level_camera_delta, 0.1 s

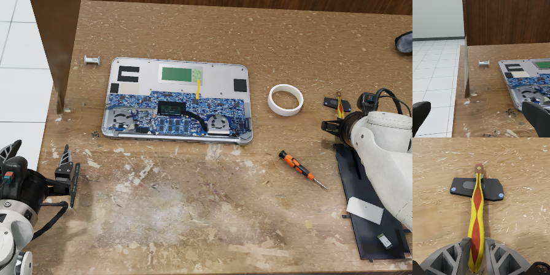R 402 824 596, 7 74 67, 99 0 -10, 14. L -235 729 439, 6 28 96, 100 2 -7, 82. Camera 850, 8 83 55, 100 -10 0

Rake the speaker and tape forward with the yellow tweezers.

R497501469500500500486
